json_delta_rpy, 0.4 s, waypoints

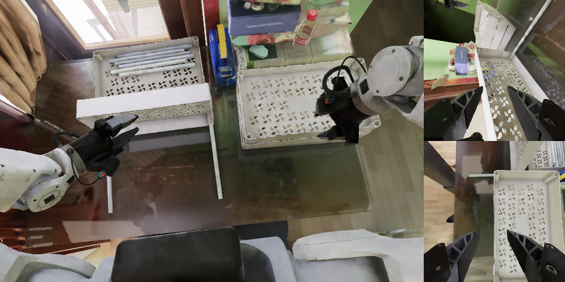R 287 -307 229, 1 26 -97, 100 -2 0, 47. L 357 151 197, 55 -70 -45, -35 30 -89, 47. Camera 96 -49 892, 27 1 -96, -11 -99 -4

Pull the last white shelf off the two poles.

{"right": {"position": {"x": 0.0, "y": 0.0, "z": -0.2}, "grip": 0.61}, "left": {"position": {"x": -1.6, "y": -54.9, "z": -7.4}, "rotation": {"roll": -13.3, "pitch": -10.5, "yaw": 4.8}}}
